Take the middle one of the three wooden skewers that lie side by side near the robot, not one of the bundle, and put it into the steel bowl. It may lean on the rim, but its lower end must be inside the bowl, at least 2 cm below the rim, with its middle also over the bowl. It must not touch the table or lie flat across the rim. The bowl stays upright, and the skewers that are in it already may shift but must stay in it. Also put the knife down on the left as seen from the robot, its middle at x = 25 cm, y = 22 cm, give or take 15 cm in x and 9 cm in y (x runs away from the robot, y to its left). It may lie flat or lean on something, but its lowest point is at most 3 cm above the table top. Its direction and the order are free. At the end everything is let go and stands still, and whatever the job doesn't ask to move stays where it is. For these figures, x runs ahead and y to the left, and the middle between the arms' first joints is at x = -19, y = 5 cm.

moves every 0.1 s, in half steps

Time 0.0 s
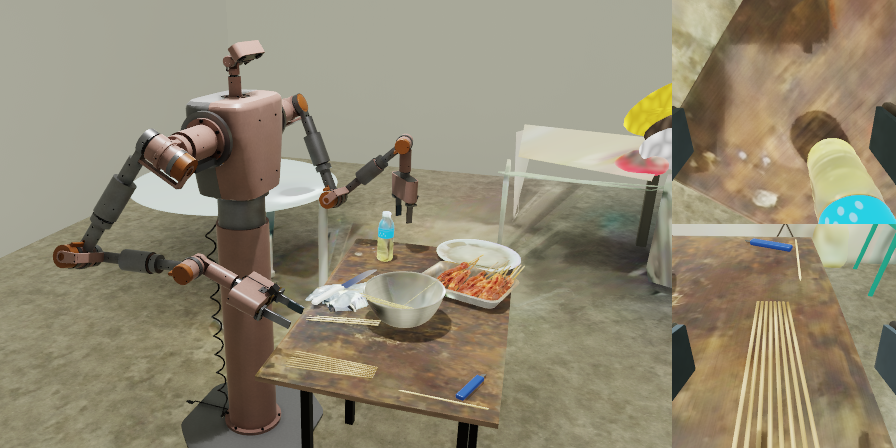C520 R474691593587536467466496406079e327665634 L564692785502600503536503407078e501671788

R502496510500494502500
R509492518500488502500 L496502498
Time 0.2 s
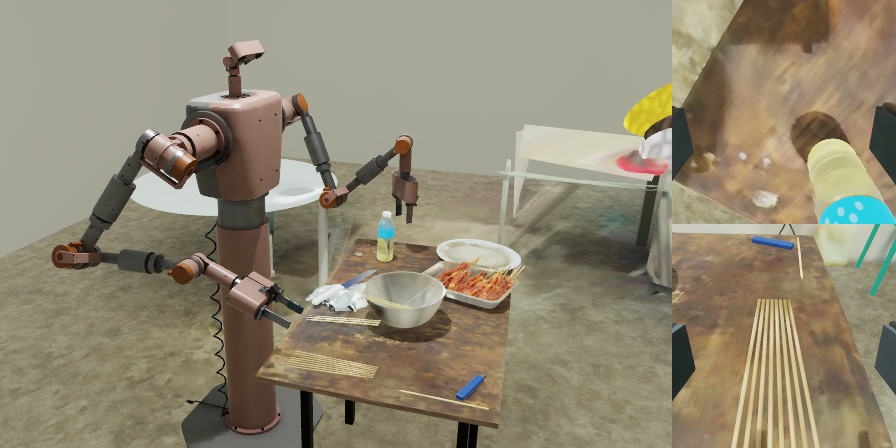C520 R474691593588537469469496405079e327665631 L564692785502600503536503407078e501671788

R515484540500476504500 L496502498
R522476559500464508500
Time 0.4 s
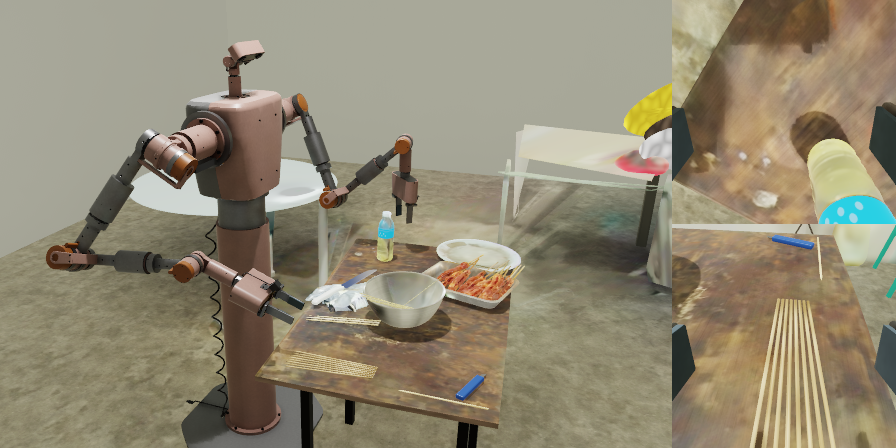C520 R475690598589539478478496402079e326663621 L564692785502600503536503407078e501671788

R529468575498454508500
R531464581496448508500
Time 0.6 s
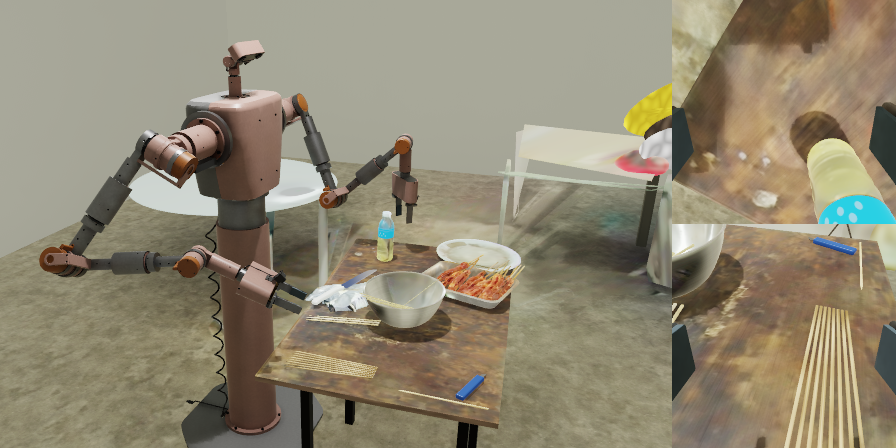C520 R478686607591542494495496400079e329660605 L564692785502600503536502407078e501671788

R529464583498446510500
R531460579496446510500e583470353
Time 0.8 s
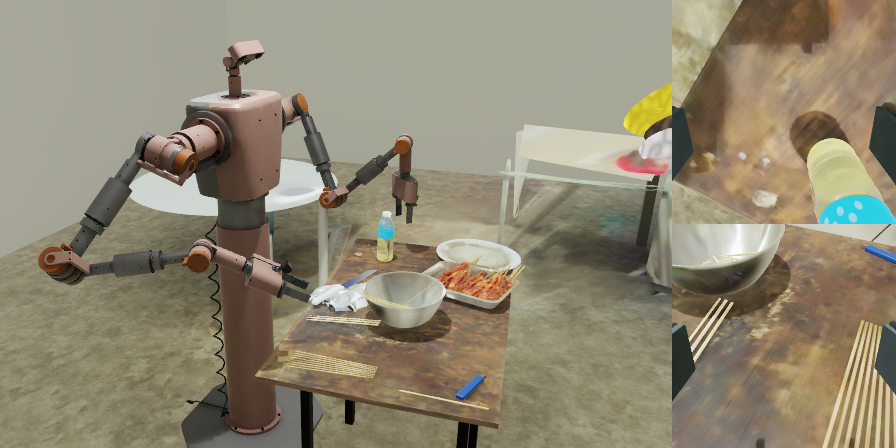C520 R481682616588546512516495401079e336657588 L564692785502600503536502407078e501671788

R529462579496446510500e596482383
R531460581498448510500
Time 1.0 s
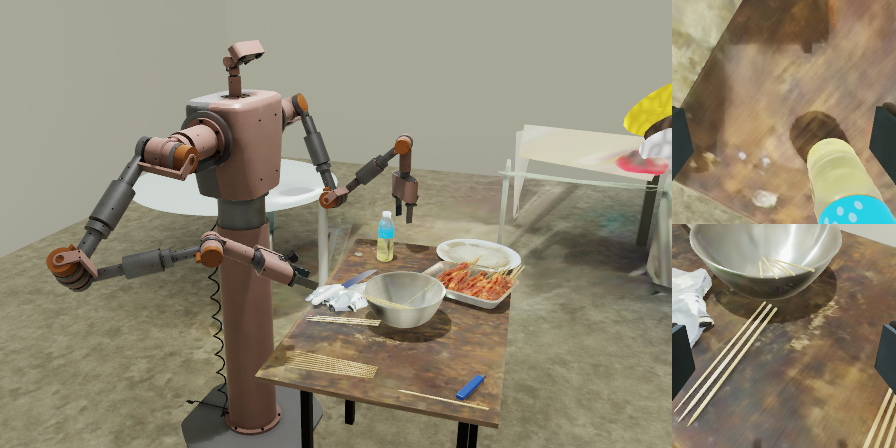C520 R484679625582549529535496406079e346655577 L564692785502600503536502407078e501671788

R533458581498448508500
R533460581500448508500
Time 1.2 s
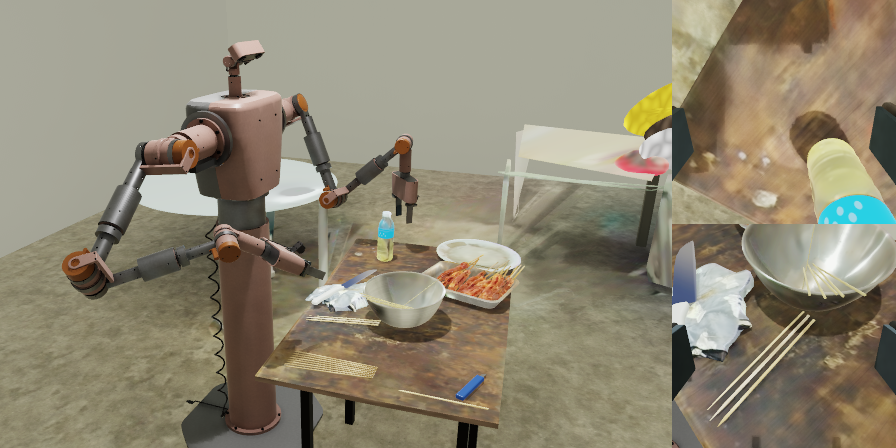C520 R486675634573553543553497415079e358657570 L564692785502600503536502407078e501671788

R530462573500454508500
R528464565500460508500
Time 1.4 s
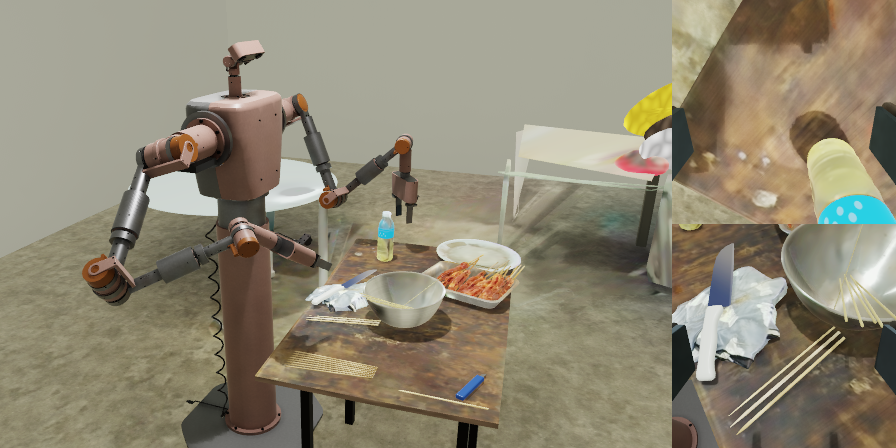C520 R489672641563555554566499425079e371660568 L564692785502600503536502407078e501671788

R522472545500472504500
R515480530500482502500
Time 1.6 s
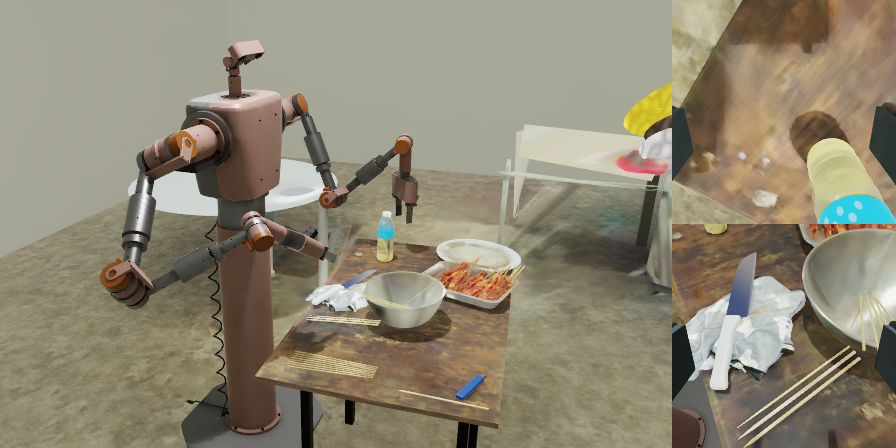C520 R491670645558556560572500431079e380661568 L564692785502600503536502407078e501671788

R506490514500492502500
R502496506
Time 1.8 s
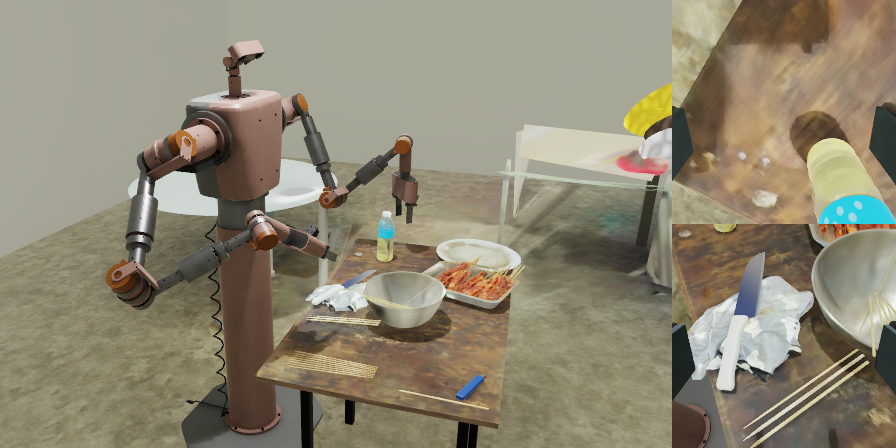C520 R491669647556556561574500432079e382662568 L564692785502600503536502407078e501671788

Re502506508
hold
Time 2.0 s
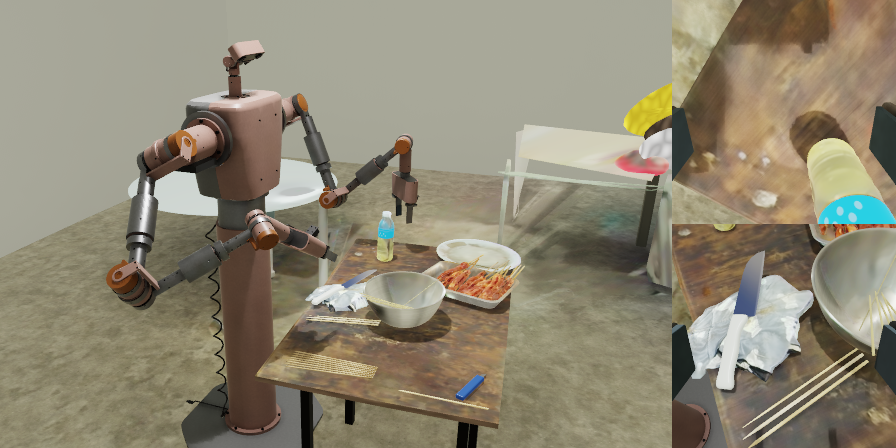C520 R491669646556557561574500432079e383662569 L564692785502600503536502407078e501671788

R502496500
hold
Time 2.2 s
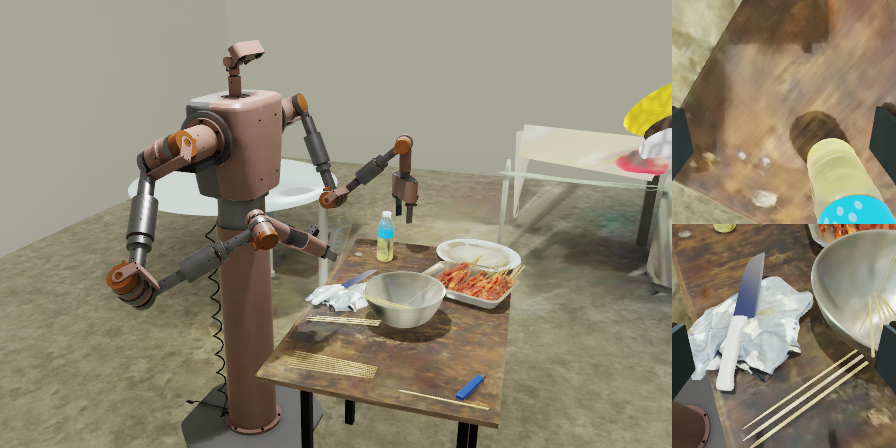C520 R491669647556556561574500432079e383662569 L564692785502600503536502407078e501671788

hold
R500510508498500502500
R498520514496500504500
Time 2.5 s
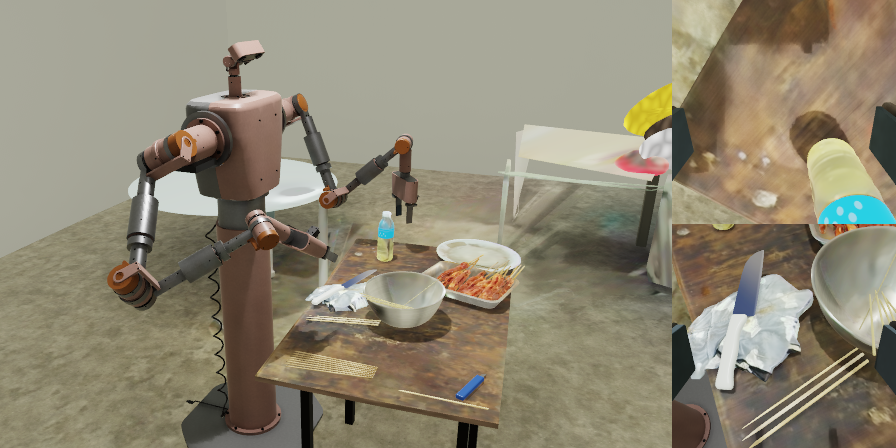C520 R491671647555558560573500432079e383663570 L564692785502600503536502407078e501671788

R493544530490502510492
R493564540484506515492
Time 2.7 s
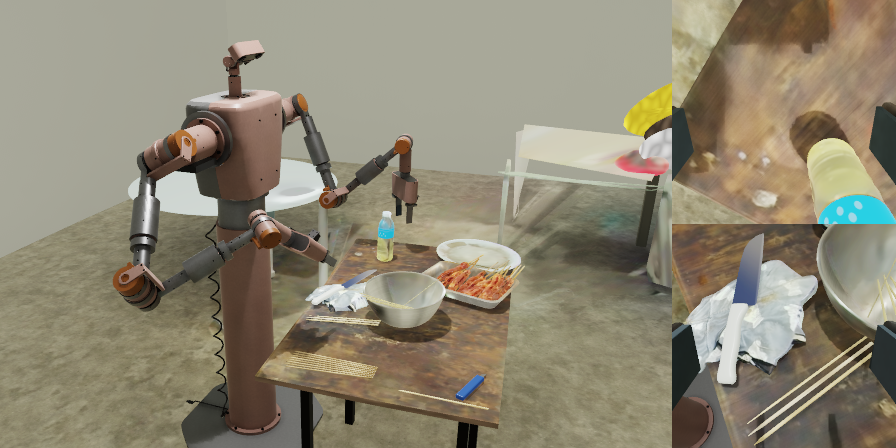C520 R491676650554563556572501430073e386665571 L564692785502600503536502407078e501671788

R490580556479506519490
R488590564477506521491
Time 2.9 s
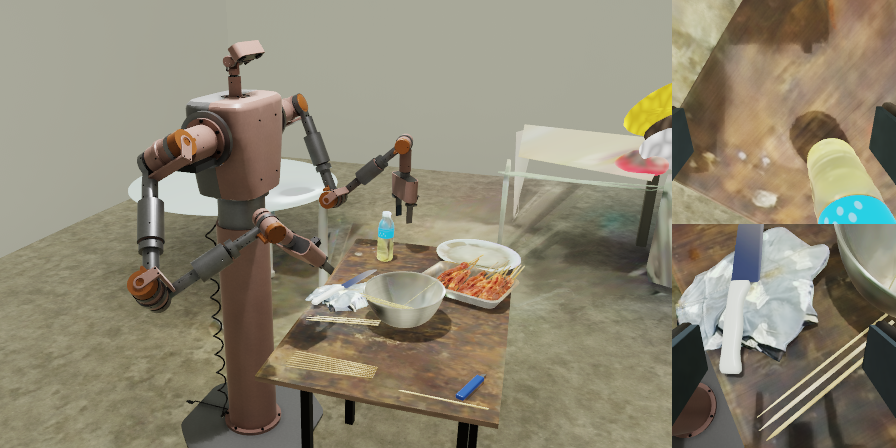C520 R490683654551569551570501428068e390667574 L564692785502600503536502407078e501671788

R490592566477504521488e564548574
R488592568477506523491e563548586
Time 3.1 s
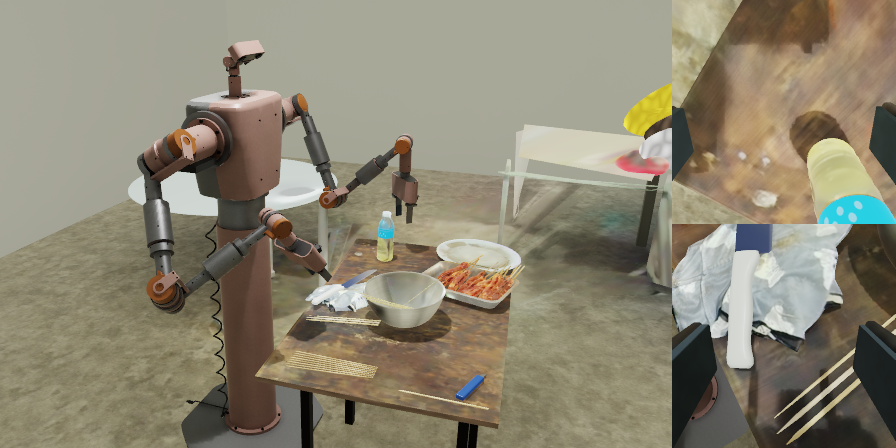C520 R488695662545579541567500426059e398673583 L564692785502600503536502407078e501671788

R490582566481506521491
R490572558485502517493
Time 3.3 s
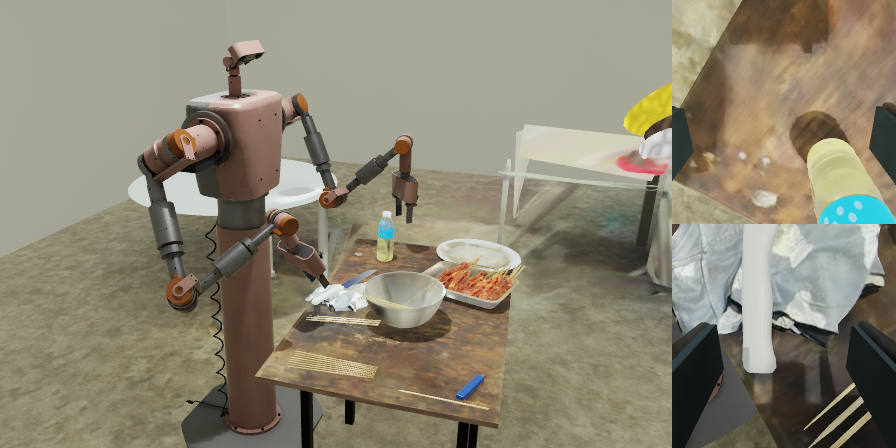C520 R487704668540585535566500425053e404677591 L564692785502600503536502407078e501671788

R493550540488502512495
R497530524492502508500
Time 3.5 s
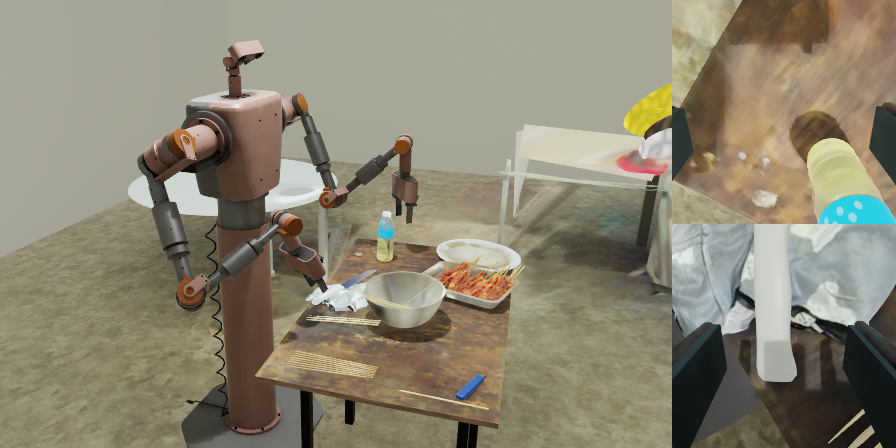C520 R486709672537588531565500424050e407678595 L564692785502600503536502407078e501671788

R498512512
hold
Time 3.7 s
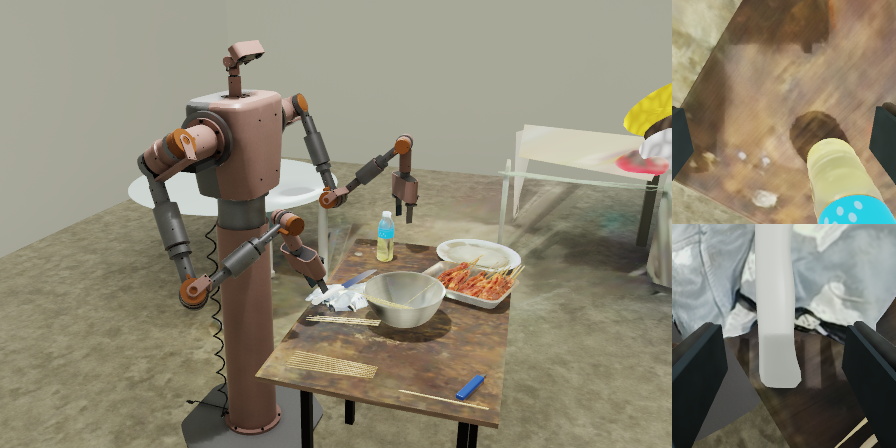C520 R487709672536588530565500424050e408678596 L564692785502600503536502407078e501671788

hold
hold
R500510504
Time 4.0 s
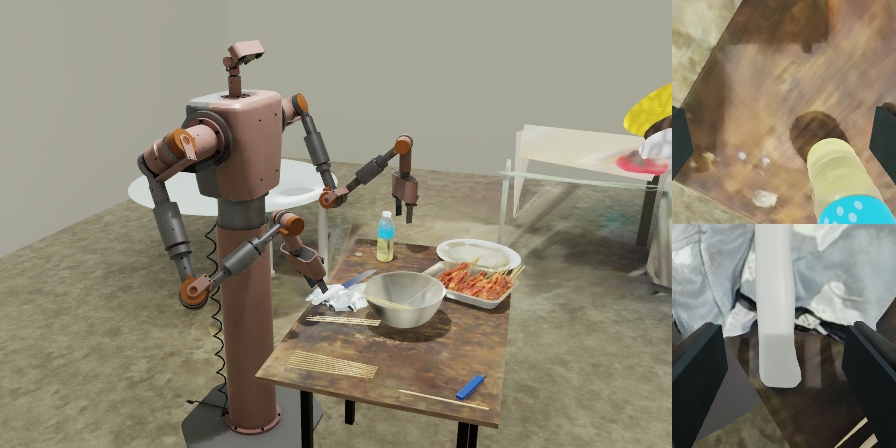C520 R487710672536588530565500424050e408679596 L564692785502600503536502407078e501671788

R502522508
R506538514500502502493
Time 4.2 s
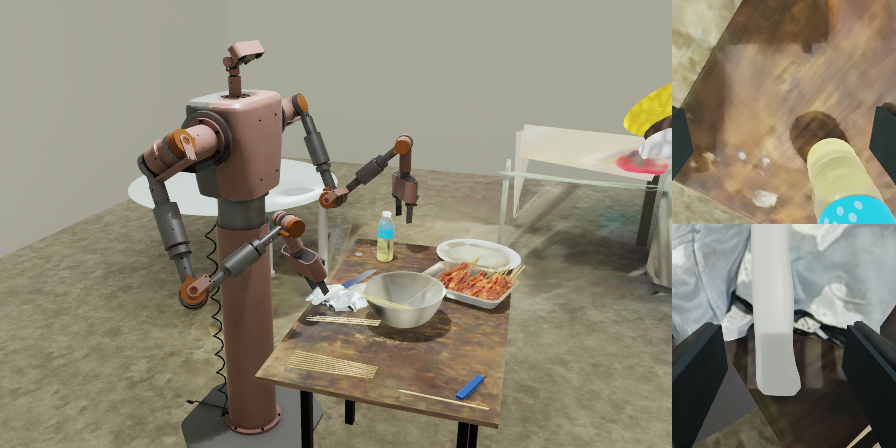C520 R488712673536588530564500423048e407679597 L564692785502600503536502407078e501671788

R509548518500502502493
R509540516
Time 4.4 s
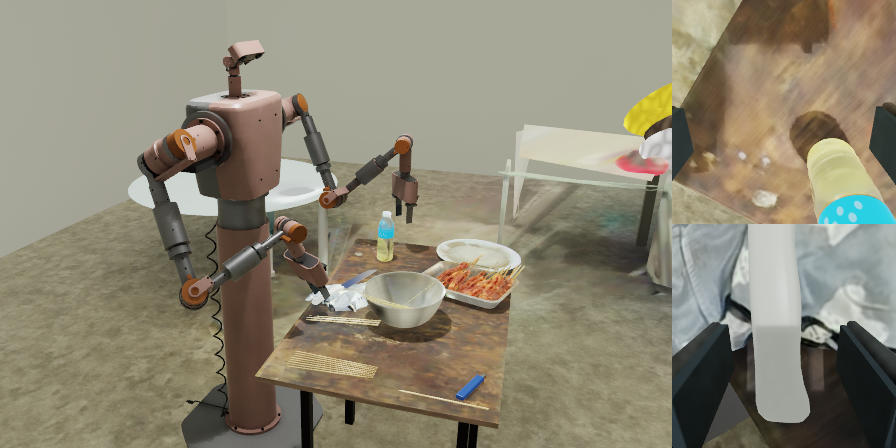C520 R489716674536588530564500423044e407680598 L564692785502600503536502407078e501671788

R506528510
R504514506500500500460
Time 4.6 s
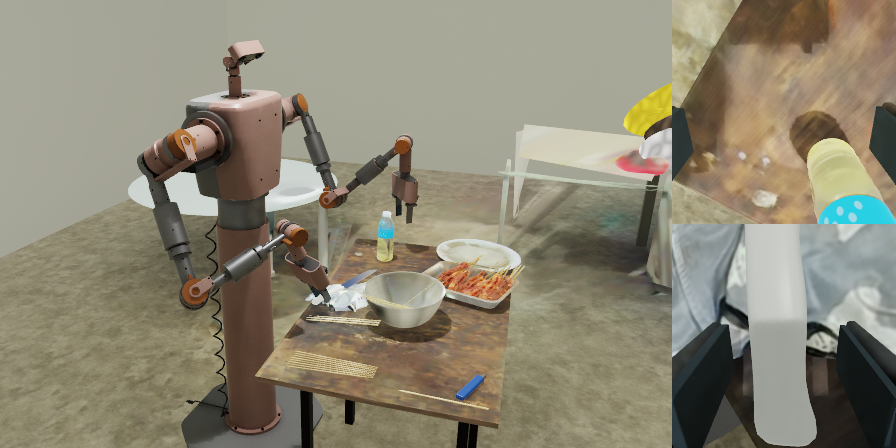C520 R489719676536588530564500423034e407680599 L564692785502600503536502407078e501671788

R500504502500500500460
R500500500500500500476
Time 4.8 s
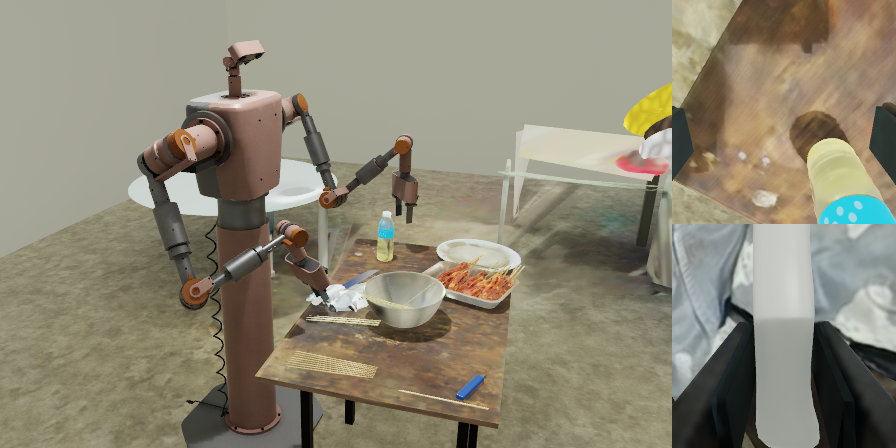C520 R489720676536588530564500423023e406680599 L564692785502600503536502407078e501671788

R500500500500500500478
R500500500500500500478
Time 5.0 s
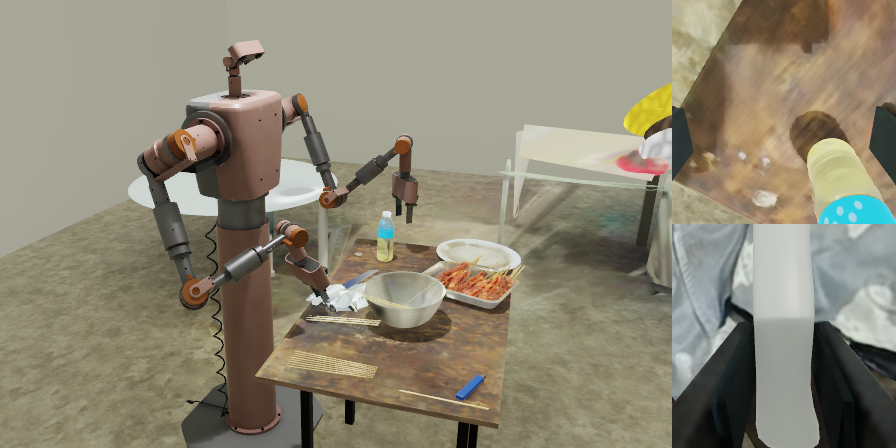C520 R489720676536588530564500423023e406680599 L564692785502600503536502407078e501671788

R500500500500500500478
R500492500
R500482500
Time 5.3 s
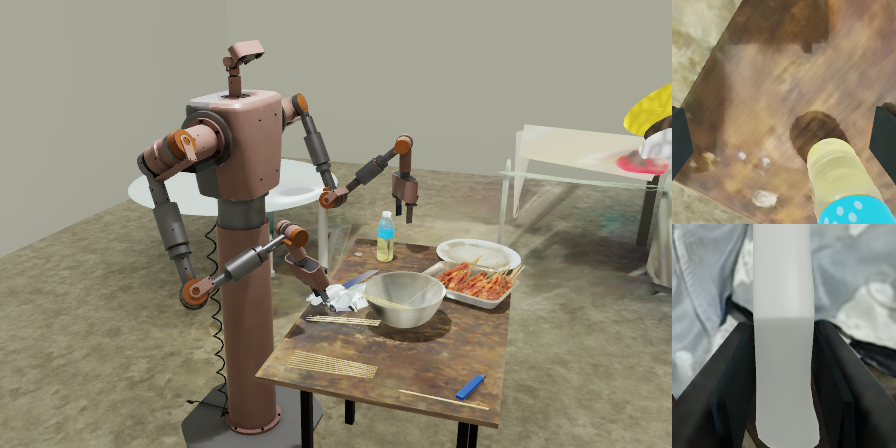C520 R489719676535589530564500423023e407680599 L564692785502600503536502407078e501671788

R500466500
R502450502
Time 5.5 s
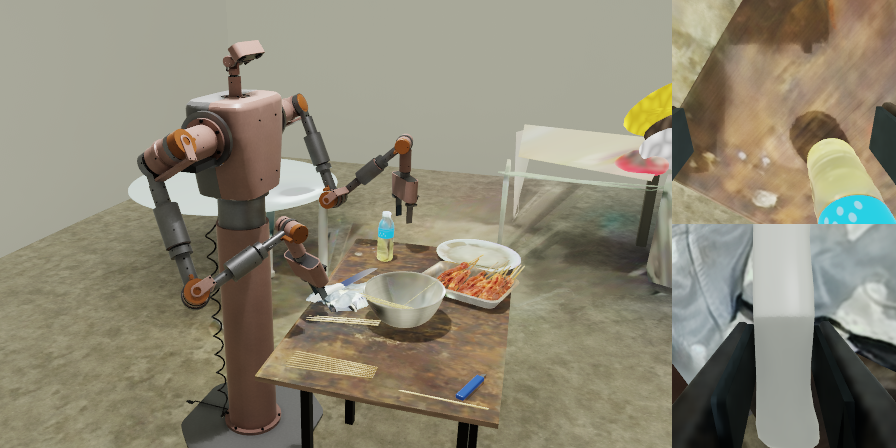C520 R488716676535589529564500423023e408680600 L564692785502600503536502407078e501671788

R504456502
R502472500
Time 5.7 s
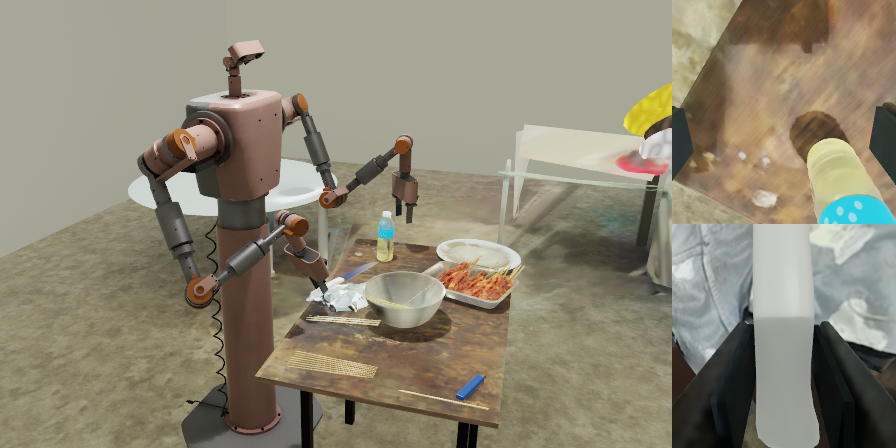C520 R489712676535589530564500423023e410679600 L564692785502600503536502407078e501671788

R502486500
R502496500e496504508
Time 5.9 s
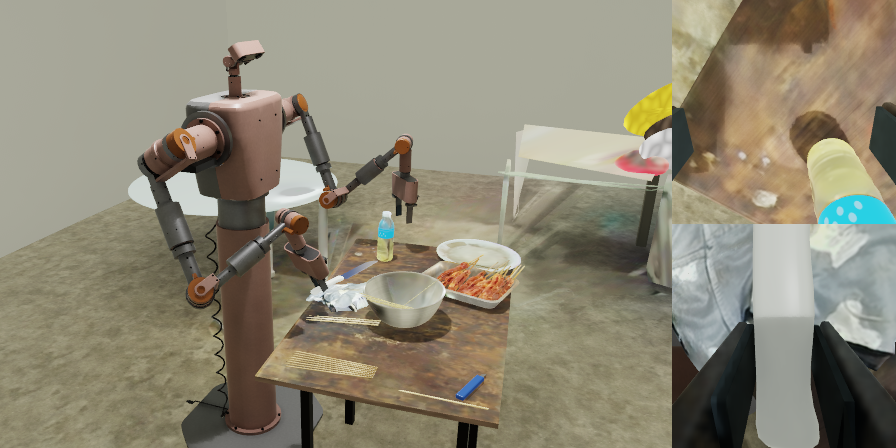C520 R489711676535589530564500423023e411679600 L564692785502600503536502407078e501671788

Re494504508
hold
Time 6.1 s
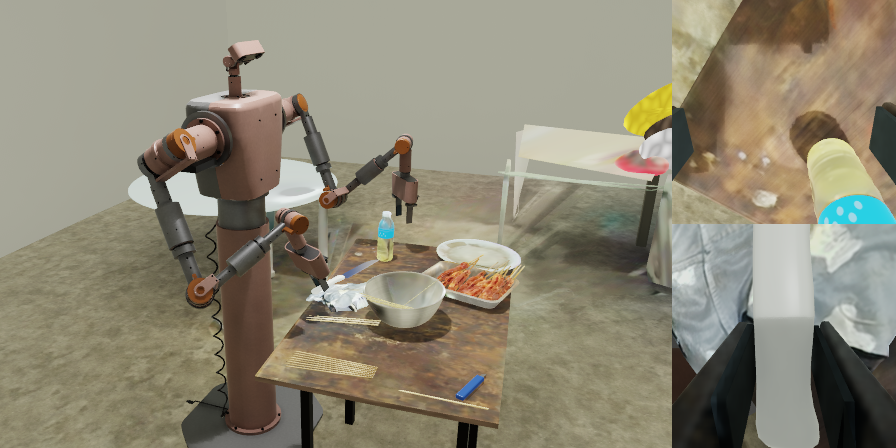C520 R489710676536589530564500423023e411680601 L564692785502600503536502407078e501671788

hold
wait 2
R504488508
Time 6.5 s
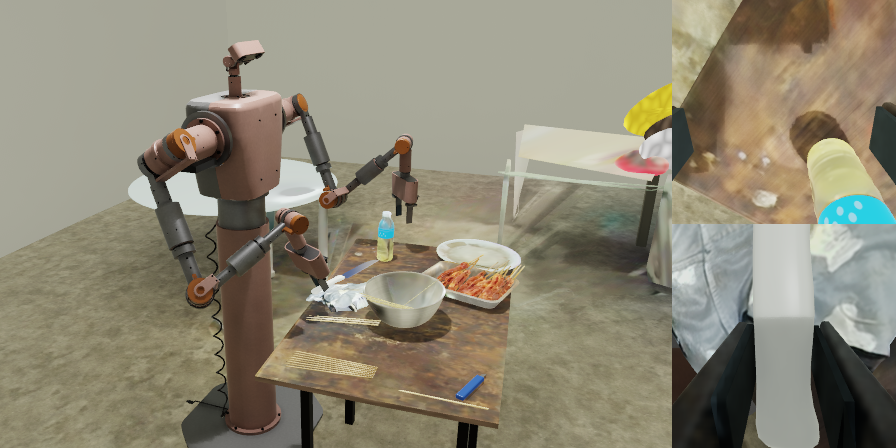C520 R489710676535589529564500423023e411680601 L564692785502600503536502407078e501671788

R509478516
R525470541498500502490
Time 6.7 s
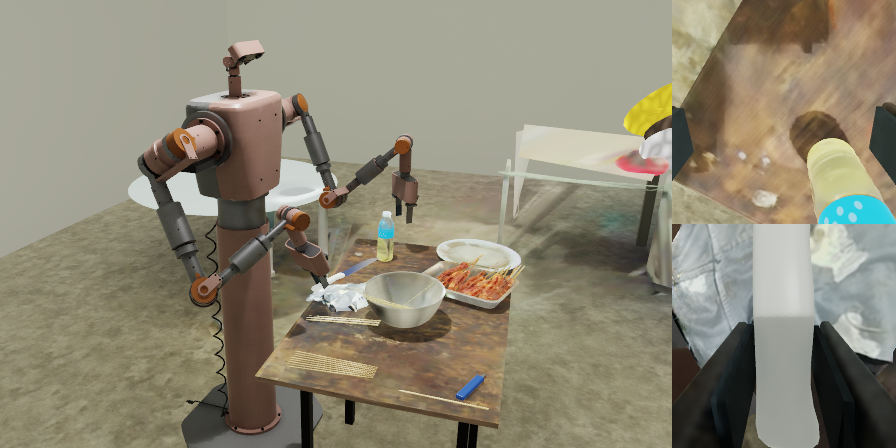C520 R490708678535589529564500423023e415679604 L564692785502600503536502407078e501671788

R540462561496502504490
R555474584494506508490
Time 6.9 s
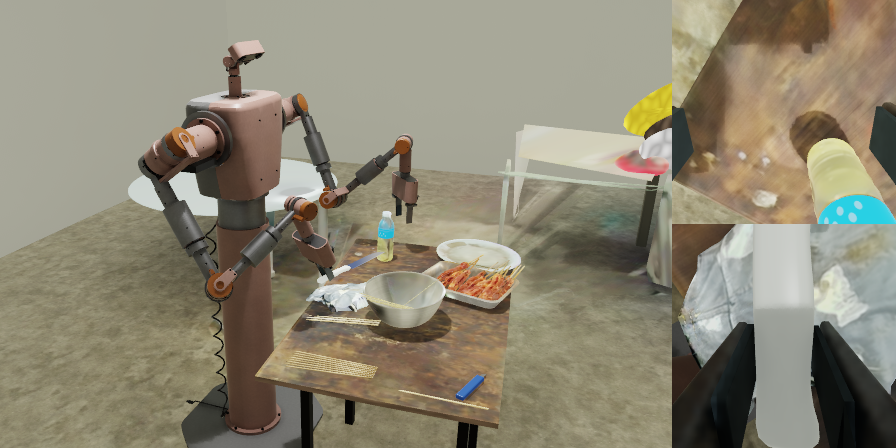C520 R495704685533590527562501422023e424678612 L564692785502600503536502407078e501671788

R563492600492510510490
R566500606490510512490
